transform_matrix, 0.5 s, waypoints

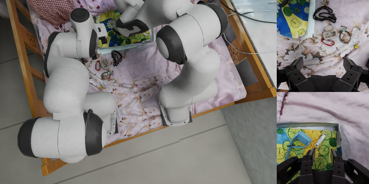R 455 -74 134, -2 -26 -96, -100 5 0, 34. L 313 195 224, -1 9 -100, -99 -17 -1, 85. Camera -102 9 1214, 15 -2 -99, -14 -99 0
right matrix: -0.050 -0.999 -0.017 0.455 -0.963 0.053 -0.264 -0.074 0.265 0.003 -0.964 0.134; gripper: 0.034
left matrix: 0.166 -0.986 -0.006 0.313 -0.982 -0.165 0.095 0.195 -0.094 -0.009 -0.995 0.224; gripper: 0.085

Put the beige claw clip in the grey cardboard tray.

right matrix: -0.036 -0.999 -0.001 0.361 -0.998 0.036 -0.047 -0.215 0.047 -0.001 -0.999 0.234
left matrix: 0.370 -0.927 -0.066 0.292 -0.915 -0.376 0.145 0.169 -0.160 0.007 -0.987 0.093
